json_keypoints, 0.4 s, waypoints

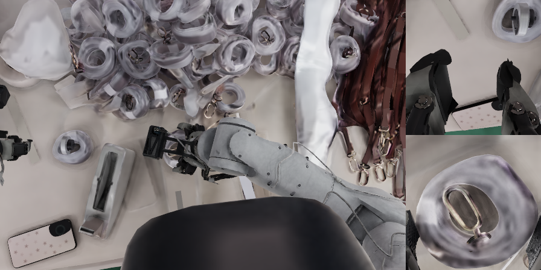R 341 36 34, 18 45 -87, 94 -35 1, 101. L 378 375 164, 24 -4 -97, -18 -98 -1, 38. Camera 184 2 1007, 19 -3 -98, -14 -99 0
{"right": {"points": [319.9, -17.9, 139.2, 284.2, 57.4, 33.7, 397.9, 15.3, 34.8]}, "left": {"points": [349.4, 379.4, 280.1, 372.7, 346.7, 163.4, 383.2, 403.7, 163.9]}}

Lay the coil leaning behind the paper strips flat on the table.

{"right": {"points": [316.3, -12.9, 127.4, 299.3, 55.5, 22.3, 374.6, 27.8, 22.7]}, "left": {"points": [349.4, 379.3, 280.1, 372.7, 346.3, 163.4, 383.3, 404.1, 163.9]}}
